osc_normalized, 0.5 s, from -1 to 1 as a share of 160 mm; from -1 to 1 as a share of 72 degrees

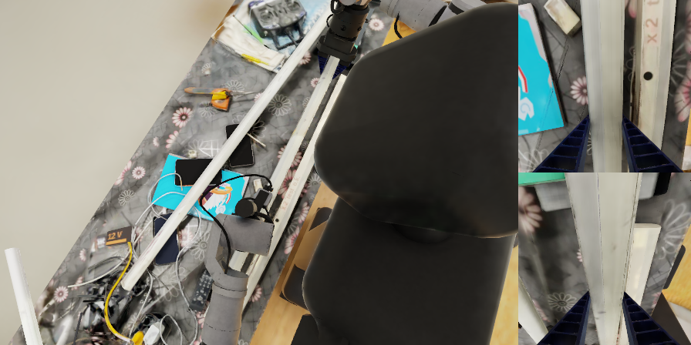R 212 -511 80, 0 19 -98, -100 0 0, 40. L 210 45 38, 0 -23 -97, -100 0 0, 40. Camera 151 130 916, 13 -27 -96, -90 -44 0

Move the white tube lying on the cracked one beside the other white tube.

[-0.001, -0.001, 0.022, -0.001, 0.000, 0.000, -0.09, 0.005, -0.005, 0.022, -0.003, -0.002, 0.000, -0.09]
